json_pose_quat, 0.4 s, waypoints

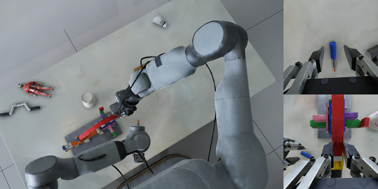R 379 -5 157, -1 42 -91, 100 3 0, 19. L 255 -42 29, 15 -8 -99, 46 89 0, 39. Camera 143 0 1365, 21 -12 -97, -48 -88 0
{"right": {"position": [0.379, -0.005, 0.157], "rotation": [0.152, -0.680, -0.702, -0.150], "gripper": 0.019}, "left": {"position": [0.255, -0.042, 0.029], "rotation": [0.082, 0.234, 0.968, -0.021], "gripper": 0.039}}

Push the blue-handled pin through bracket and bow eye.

{"right": {"position": [0.379, -0.005, 0.153], "rotation": [0.157, -0.678, -0.701, -0.156], "gripper": 0.000}, "left": {"position": [0.255, -0.043, 0.016], "rotation": [0.081, 0.235, 0.968, -0.021], "gripper": 0.038}}
